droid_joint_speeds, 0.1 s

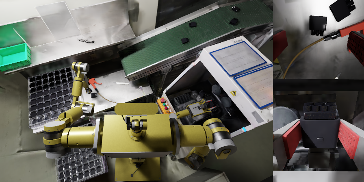R joints -114 90 -132 110 -101 -111 -89, 300 -589 274, 32 -94 -8, -95 -32 -3, 49. L joints -125 -93 100 -83 -4 117 -115, 518 432 150, 1 -1 -100, 97 23 1, 82. Camera -146 -1 1341, 47 0 -88, -1 -100 -1

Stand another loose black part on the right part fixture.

[0.00, -0.01, 0.03, -0.03, 0.03, 0.02, 0.05, 0.92, 0.00, 0.00, 0.00, 0.00, 0.00, 0.00, 0.00, 0.01]
